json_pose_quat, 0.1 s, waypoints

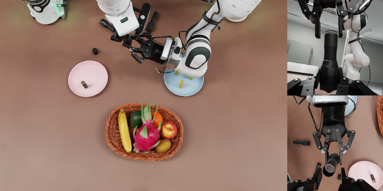R 368 -50 360, -22 4 -97, 93 -30 -22, 42. L 350 -47 276, -23 -91 36, -94 30 16, 38. Camera 856 33 1050, -33 -2 -94, 0 100 -2
{"right": {"position": [0.368, -0.050, 0.360], "rotation": [0.081, -0.803, -0.585, 0.078], "gripper": 0.042}, "left": {"position": [0.350, -0.047, 0.276], "rotation": [0.691, 0.386, -0.414, 0.449], "gripper": 0.038}}

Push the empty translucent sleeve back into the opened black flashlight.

{"right": {"position": [0.367, -0.050, 0.362], "rotation": [0.080, -0.800, -0.589, 0.078]}, "left": {"position": [0.350, -0.047, 0.274], "rotation": [0.689, 0.388, -0.416, 0.449], "gripper": 0.000}}
